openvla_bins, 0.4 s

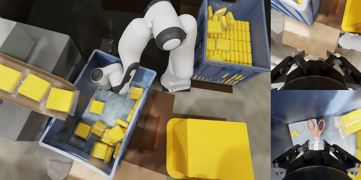R -170 -5 1165, 9 23 97, 83 52 -20, 50. L -74 552 698, 0 33 94, 100 1 -1, 85. Camera 1152, 0 -33 -94

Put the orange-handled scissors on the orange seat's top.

128 130 132 129 129 131 150 128 128 128 128 128 128 255
